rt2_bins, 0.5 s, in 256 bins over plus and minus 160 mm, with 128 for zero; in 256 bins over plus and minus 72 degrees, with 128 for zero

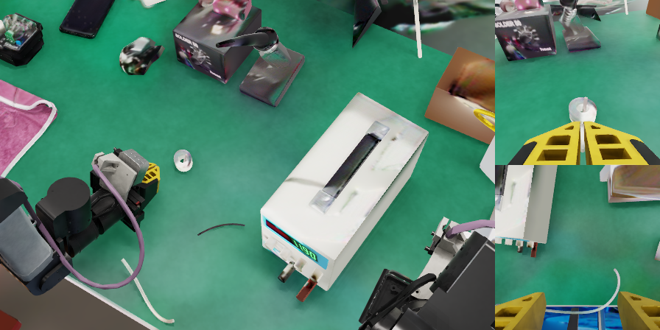R 283 -276 312, 49 0 -87, 0 -100 0, 52. L 379 163 68, 96 -17 -24, -19 -98 -4, 2. Camera 45 -201 947, 42 23 -88, 49 -87 0

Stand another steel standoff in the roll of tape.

0 128 128 128 128 128 128 115 165 121 120 166 121 117 255
